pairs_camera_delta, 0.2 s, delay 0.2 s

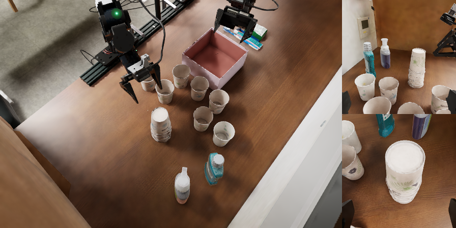R -73 -66 802, 44 85 29, -82 51 -27, 86. L 190 -263 834, -46 80 -39, -89 -42 19, 91. Camera 871, 0 -46 -89

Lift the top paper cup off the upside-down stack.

R: position x=+5 y=+7 z=-24 rotation rx=-3.2 ry=+2.0 rz=-1.5 grip=+1 | L: position x=+0 y=+0 z=+0 grip=+1
